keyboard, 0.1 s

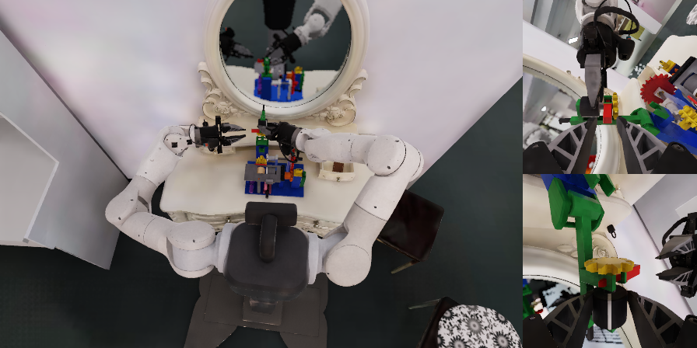R 17 954 721, -75 33 57, -66 -42 -63, 36. L -69 964 689, 97 15 19, -4 87 -50, 22. Camera 1242, 1 88 47, 100 -1 0

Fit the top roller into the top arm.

R> x6 L> a1 x1
